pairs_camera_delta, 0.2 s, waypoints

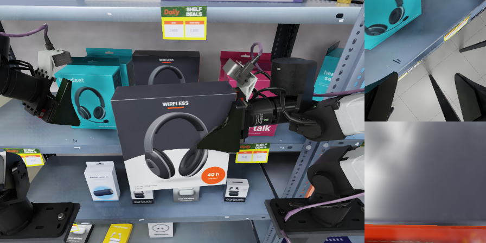R 38 25 447, -99 11 -2, -8 -52 85, 62. L -295 -17 542, 49 20 85, 79 32 -52, 86. Camera 424, 1 -84 -55

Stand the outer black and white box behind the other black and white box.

R: position x=-16 y=-32 z=+28 rotation rx=+2.3 ry=+8.5 rz=+8.5 grip=-42 | L: position x=-32 y=-15 z=-54 rotation rx=+3.5 ry=-5.0 rz=-8.9 grip=+1
